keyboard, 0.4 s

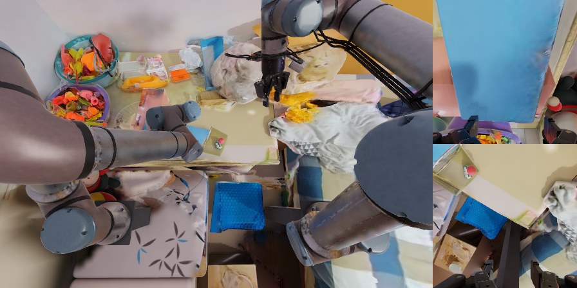R 217 564 364, 18 84 -52, 86 12 49, 50. L -313 776 341, -75 66 5, -6 0 -100, 82. Camera 942, 1 95 32, 100 -1 0

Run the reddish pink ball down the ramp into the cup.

L> r5 z5
